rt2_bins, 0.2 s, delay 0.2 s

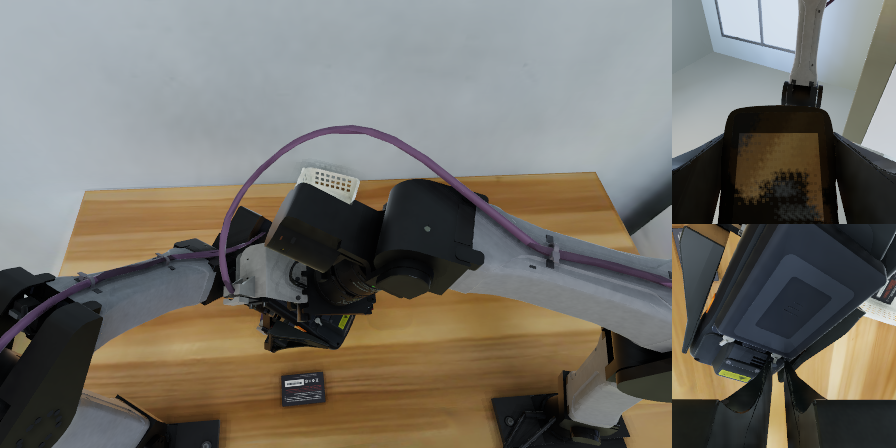R 154 39 231, 19 36 -92, 98 0 20, 8. L 133 42 197, -49 -86 -12, 87 -49 -2, 75. Camera -47 72 742, 52 -7 -85, -8 -100 4

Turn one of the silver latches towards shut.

0 127 128 128 128 128 128 232 129 128 129 128 128 129 156
